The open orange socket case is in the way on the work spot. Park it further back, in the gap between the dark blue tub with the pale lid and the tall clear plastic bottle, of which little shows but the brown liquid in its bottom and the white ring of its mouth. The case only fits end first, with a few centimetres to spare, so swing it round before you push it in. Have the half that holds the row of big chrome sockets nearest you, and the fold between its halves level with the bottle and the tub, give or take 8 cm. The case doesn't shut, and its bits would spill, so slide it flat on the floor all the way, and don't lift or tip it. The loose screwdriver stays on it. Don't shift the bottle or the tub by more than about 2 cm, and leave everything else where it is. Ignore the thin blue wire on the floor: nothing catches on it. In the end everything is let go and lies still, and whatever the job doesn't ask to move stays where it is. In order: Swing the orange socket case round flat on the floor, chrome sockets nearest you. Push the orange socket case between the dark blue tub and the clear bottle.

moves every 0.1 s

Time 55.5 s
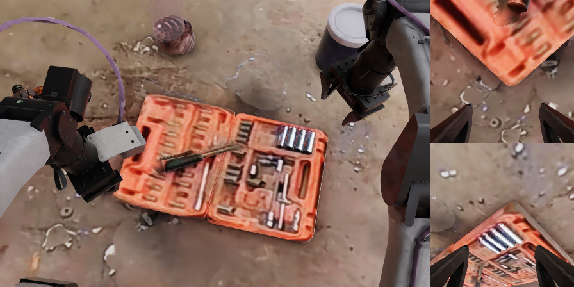C563 R562675358477597497552510415061 L453675324515598513554503416060

R495502490494500501500 L504500494497501498500
R495503491494500501500 L504500494497501498500
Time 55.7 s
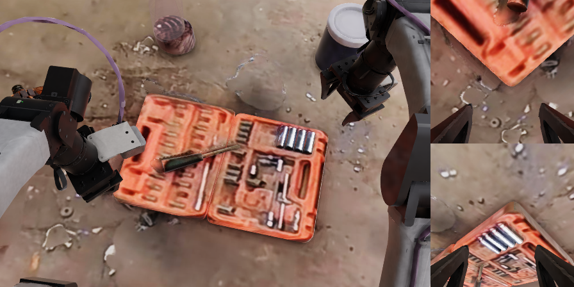C563 R562675358477597497551510415061 L453675324515598512553503415060

R495503490494500501500 L503500494497501498500
R495502490494500501500 L503500494497501498500
R495503490494500501500 L503500494497501498500
R495502491494500501500 L504500494497501498500
R495503491494500501500 L503500494497501498500
R495502491494500501500 L503500495497501498500
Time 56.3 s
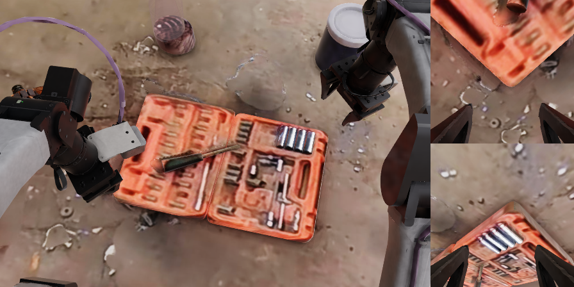C563 R562675358477597497551510415061 L454674324515598512553502415060

R495503491494499501500 L503500495498501498500
R500514493493499501500 L497511491
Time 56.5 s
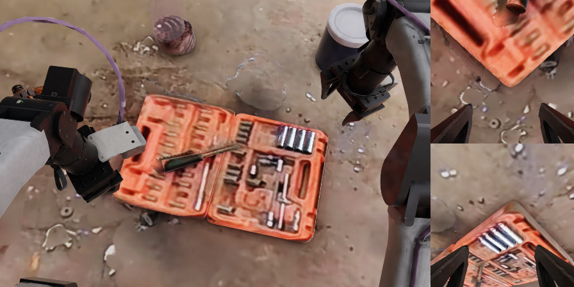C563 R562675358477597497551510415061 L454675324516598512553502415060

R505526494491499501500 L492523486
R507539495490500501500 L490536484
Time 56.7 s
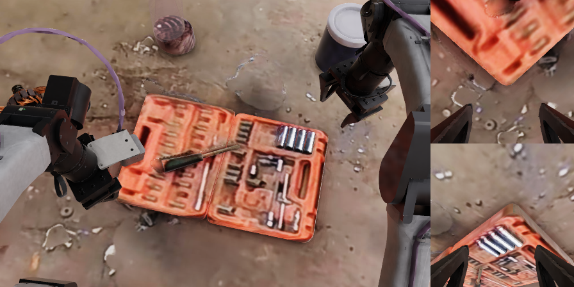C563 R562679358477597494551507414061 L452680321516598509553499415060

R508546496490499501500 L491538488
R506544495491499501500 L497535498503501499500
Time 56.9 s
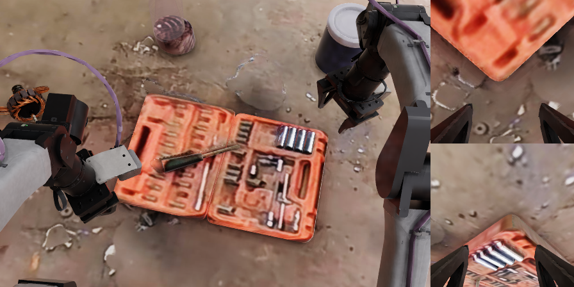C563 R562685358476597491551504414061 L450687317515599507553498415060

R504543492492499501500 L501533504504501499500
R500537490493499501500 L504529509503501499500
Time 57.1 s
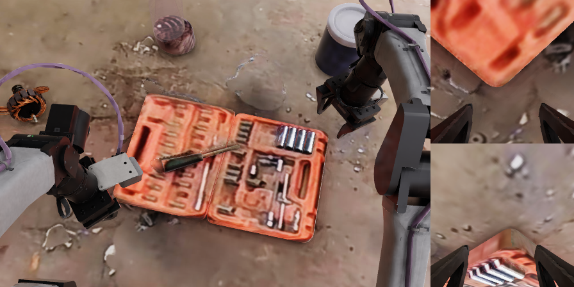C563 R563691358476596489551503414061 L450692317515599507553498415060

R497533489494499501500 L506526509503501499500
R495524490496499500500 L507517509503501498500
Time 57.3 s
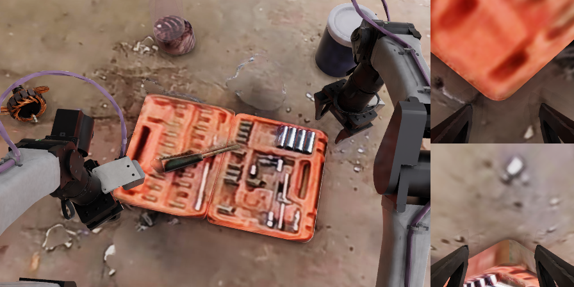C563 R563695358476596488551502414061 L451696318515598508553499415060

R493518489496499500500 L508510508503500498500
R491512487496499500500 L510506509
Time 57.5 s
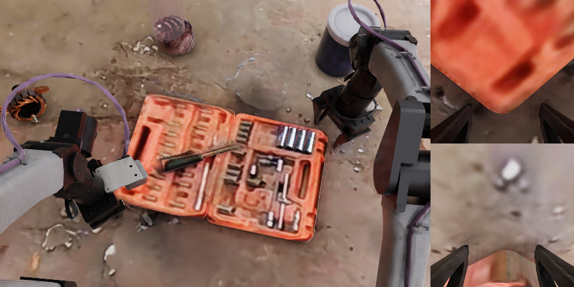C563 R563698357476596487551501414061 L452698319516598510552500414060

R487507487497499500500 L514505508
R486503483495499500500 L513504509501499498500
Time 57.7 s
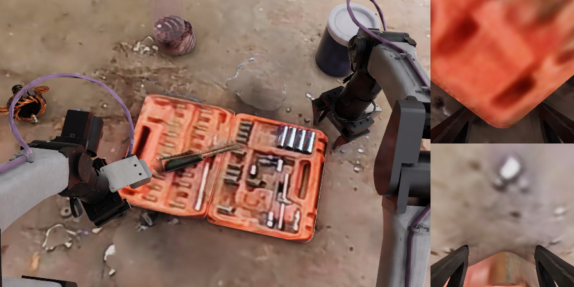C563 R562699356476596488551502414061 L453699320516598510551501414060

R485503478492498501500 L511501513503498497500
R483506469487498502500 L511496521507498496500
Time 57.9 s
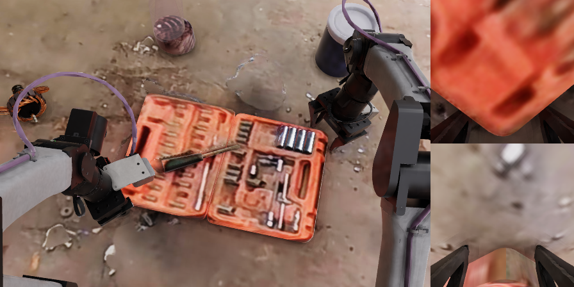C563 R561699355477596487552501415061 L454699322517598512551501414060

R483506461482498503500 L514493529510498495500
R481506453478498504500 L516489535513498494500
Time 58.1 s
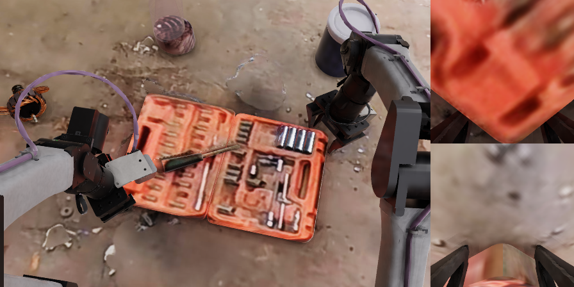C563 R560699354476596485552500415061 L455699323517598514551503414060

R480507447475497504500 L518487540514498493500
R484507445477500503500 L517486543514501493500
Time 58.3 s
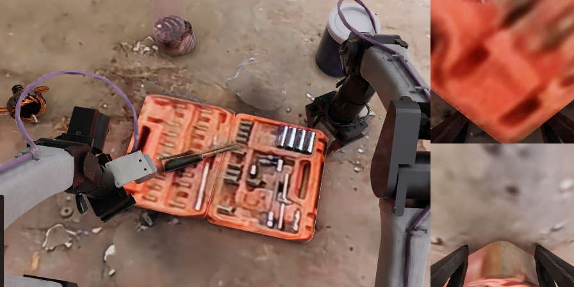C563 R559699353476596485552499415061 L455699323517598513551502414060

R486506441478503503500 L516485546514504493500
R488505432478507503500 L515484554515509493500
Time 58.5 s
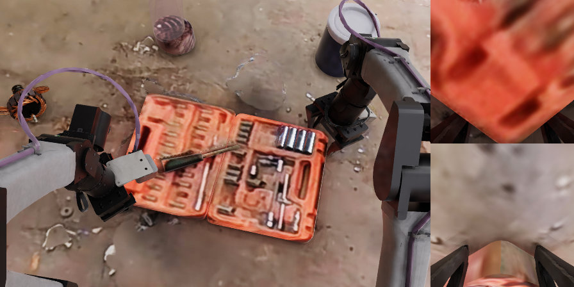C563 R559699353476596488549501413061 L456699323517598510550500413061

R490503424477511503500 L514483562516514493500
R489501428475508504500 L515482561518512492500
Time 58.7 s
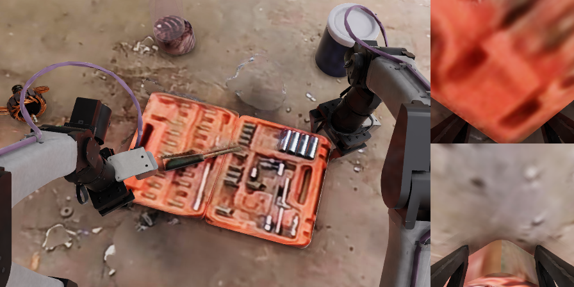C563 R560699350476597490544502410061 L455699326517598508544499410061

R488498424476511504500 L517482565518516491500
R485500424476510505500 L516482557518512491500
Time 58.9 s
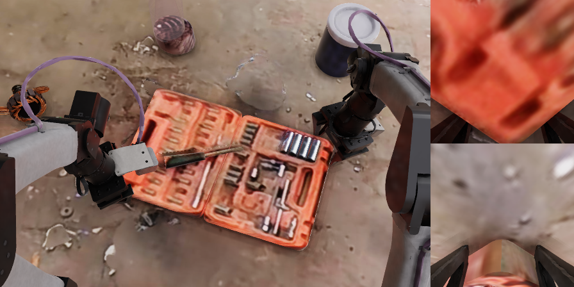C563 R561698346477597492539502408061 L455699329518598507539499408061

R484497419476514505500 L518484564517517490500
R480498420477516505500 L522485565516520489500
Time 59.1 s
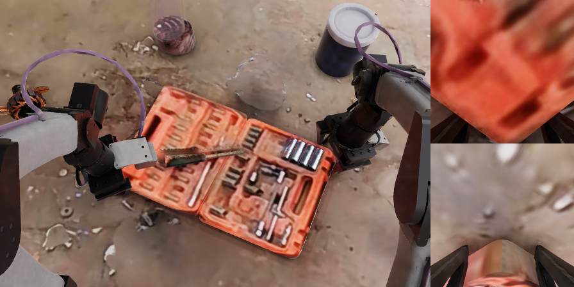C563 R562699341476597493531501405061 L454699333519598505532499405061

R480497426478512505500 L522485560515517489500
R479496422478514506500 L526487562515519488500
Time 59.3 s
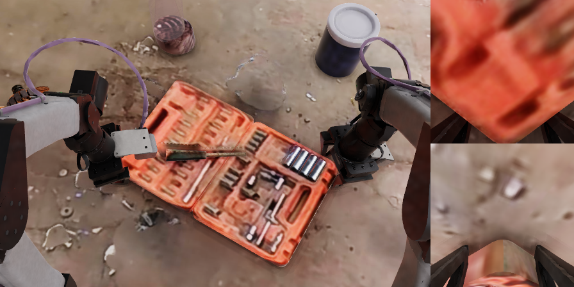C563 R562699335476597494523500403061 L454699339519598505524500403061

R475495426481516506500 L530488557513522487500
R475495431481512507500 L530490552512518487500
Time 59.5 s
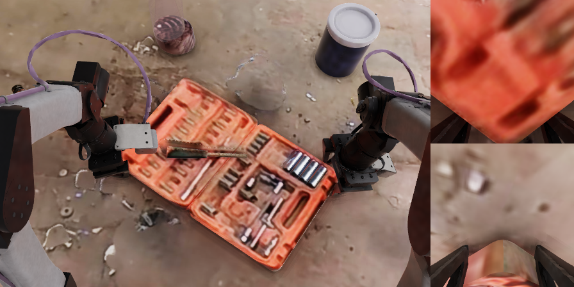C563 R562698329477597496514499401061 L455699344520598503515500401061

R473495430481514507500 L534490553512520486500
R470496434484516507500 L538490548509522485500
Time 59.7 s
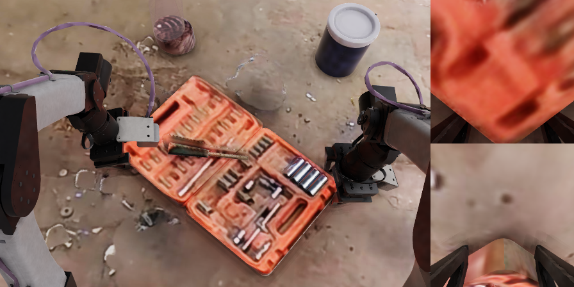C563 R561698325477597497506499400061 L456699348522598502507500400061

R467496428485519507500 L543492553508526485500
R463495428486521507500 L548491551507528484500
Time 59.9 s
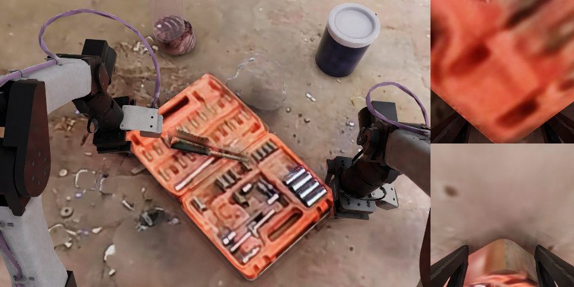C563 R559698317477597499495498400061 L459699355524597500495501400061

R462495437488522507500 L551493544505528485500
R461495445491519508500 L556495536502529485500
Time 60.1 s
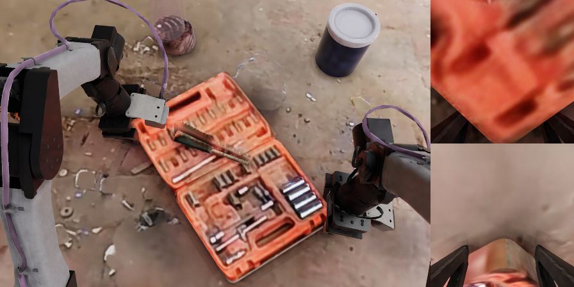C563 R557698311478597500486497401061 L461699361525597498485502401061

R461495453493516509500 L560498529500529485500
R462495461495507509500 L565498522497527484500
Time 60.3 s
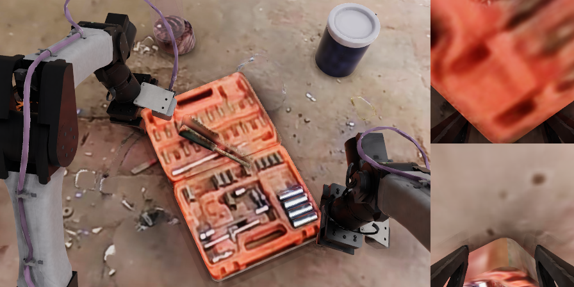C563 R553697304478598503475497403061 L467699369526596494469503405061

R461496467497499510500 L570500515496526484500
R465495475498495510500 L565502506495521484500
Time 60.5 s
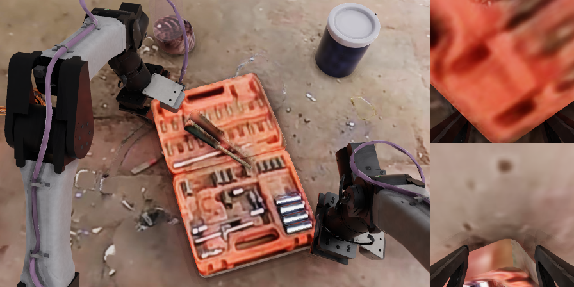C563 R550697300479598503474498403061 L472699374526596492458504409061

R467495478499491510500 L565501501497519489500
R468495479499488509500 L567502498498518494500
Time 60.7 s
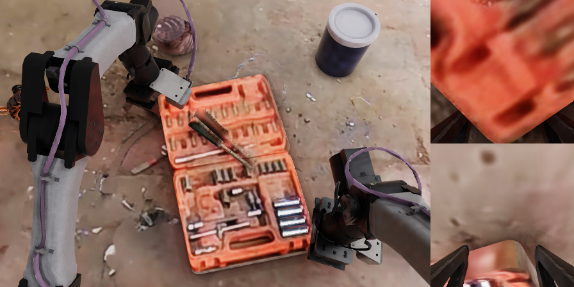C563 R549697299480598504475499403061 L475698378525597491452505413061

R468496478499486509500 L568505497502518499500
R469496479499485509500 L569508495505518502500
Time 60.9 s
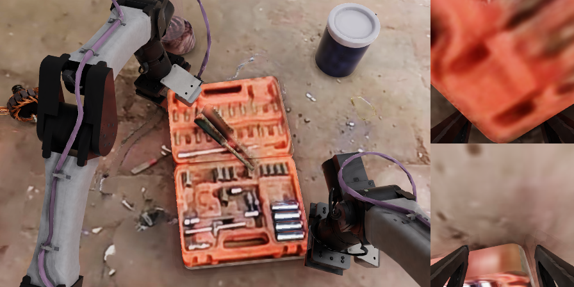C563 R547697296481598503480499402061 L480698381519598495444507417061

R470496482499484509500 L564511490505517504500
R470495485500483509500 L562515488505517506500
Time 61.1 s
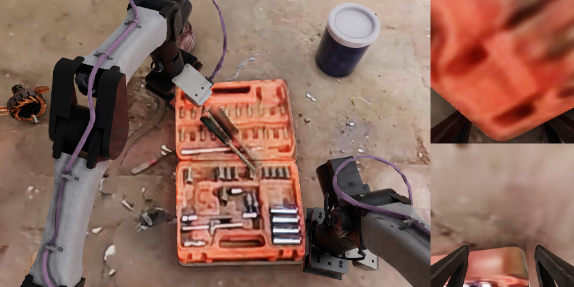C563 R546697294483599502484499401061 L483698384511599501438508422061

R469494486502482509500 L561519485504517506500
R468494486502482510500 L563521483503518506500
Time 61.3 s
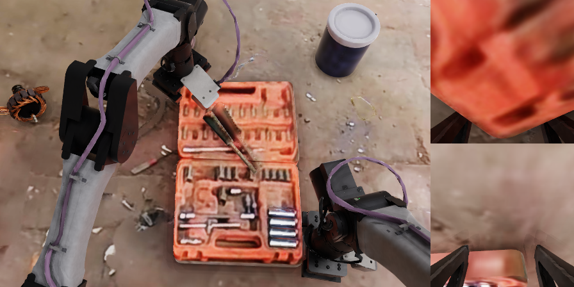C563 R545697293484599501488500401061 L485698385504600506434507425061

R470494489502483510500 L561523480501516503500
R472493492502484511500 L560527478498515501500
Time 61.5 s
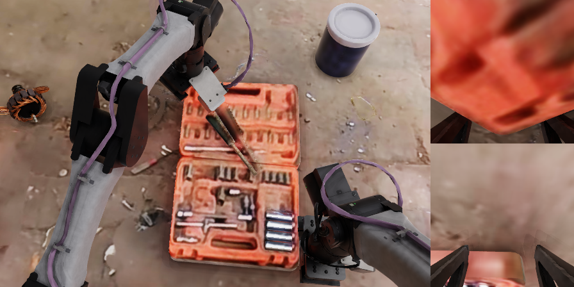C563 R544697291486599501494500400061 L488697387494599512428504430061

R481491491501487508500 L543520482499510499500
R488490489500488506500 L530512487501507499500
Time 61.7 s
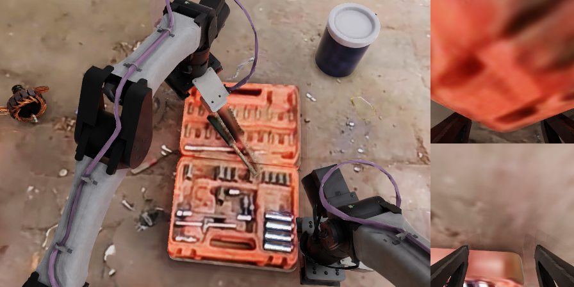C563 R544697291486599502497501400061 L489697387491598515427503432061

R492491488499489504500 L523509490502505498500
R496487486498491502500 L514499494504503500500
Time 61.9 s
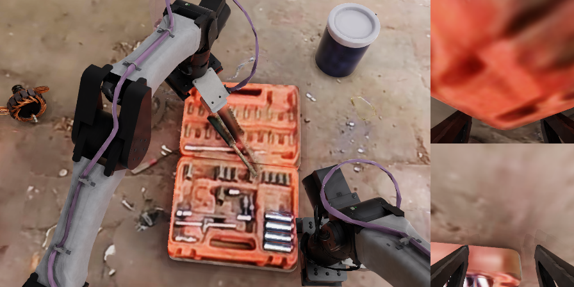C563 R544695290486599503500503400061 L489696387490598518426505433061

R501484484497492500500 L505489498506502502500
R503483484496493499500 L501484500507501503500
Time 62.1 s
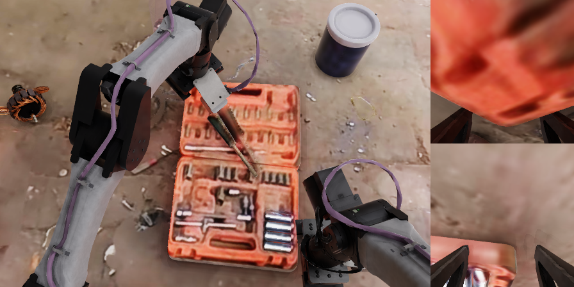C563 R543694289485599503503504400061 L489695388490597521426506433061

R499474486498490497500 L497471497505497501500
R494467487500486496500 L493458494504493497500
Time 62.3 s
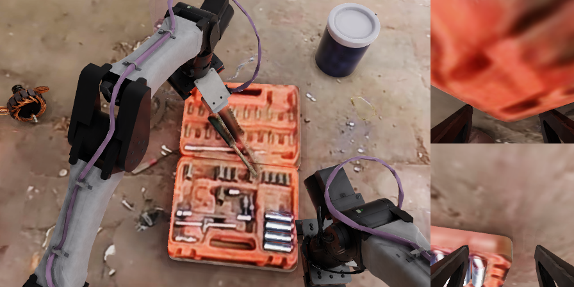C563 R542690289484599503507504400061 L490694388489597523426508433061

R488464487502481495500 L485450491502487494500
R487467486503479493500 L480446487500483493500
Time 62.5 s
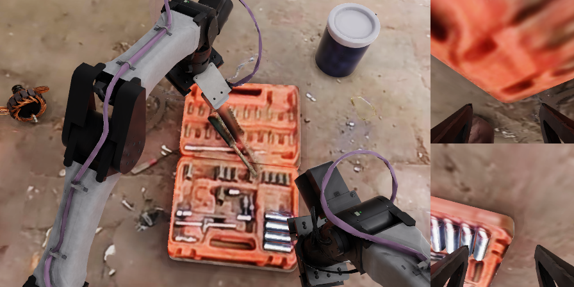C563 R538684289484598506517509402061 L489687387491596525429511430061

R485474484503478491529 L472451484497479492529
R484479484504478490529 L467461480493478493529
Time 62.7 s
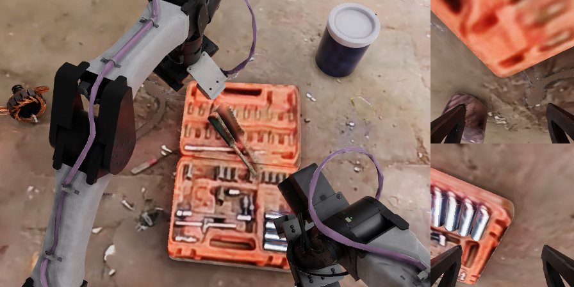C563 R534680287485599507530511405081 L485681386492597524437514424081

R482481486505478490516 L464468477491477493516
R480482489506479490500 L465468474490477494500
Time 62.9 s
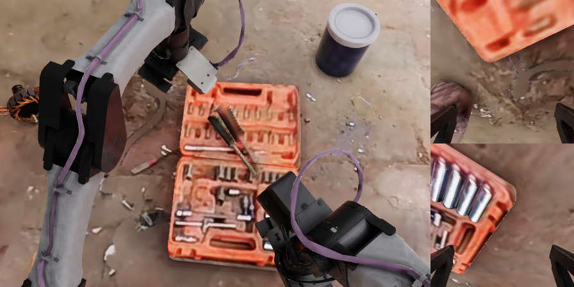C563 R531678285487599508539513409089 L481679385492598521443513419089

R478484491506480490500 L465467473490477494500
R477489493506480489500 L464467472490478494500
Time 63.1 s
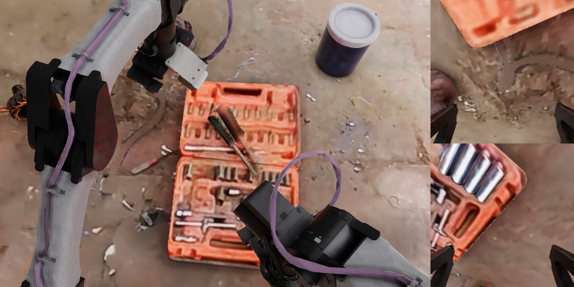C563 R524675284488599511554516417089 L474676381492599514455509411089

R477494493507480488500 L464469472490478494500
R479497495507482488500 L466473473491479494500
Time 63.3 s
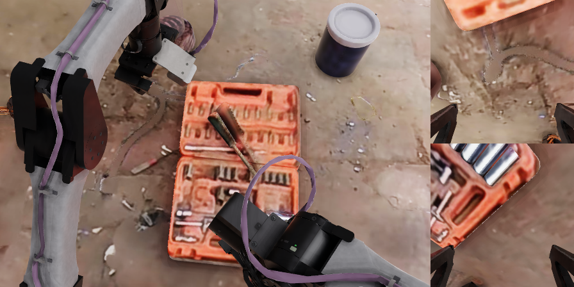C563 R518675282491599513564515424089 L468673379494599509465507407089

R487499498506487491500 L475479477493483496500
R489500501506489492500 L480484477494485496500
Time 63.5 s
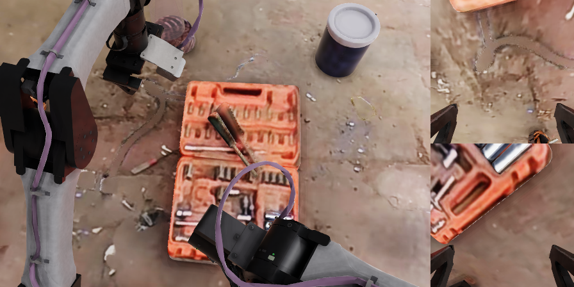C563 R515675281493599514569515429089 L463670377495600507473505404089

R490501502506489493500 L484489478494487496500
R487500501506488493500 L484491479495488496500
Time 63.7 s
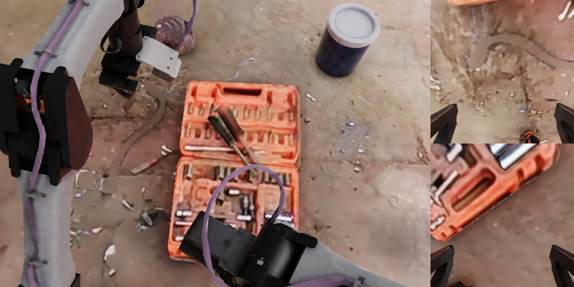C563 R513676280495599516573514433089 L461671375495600504478503402089

R489500502505490494500 L484490482496488496500
R493500503505492495500 L488490485497491497500
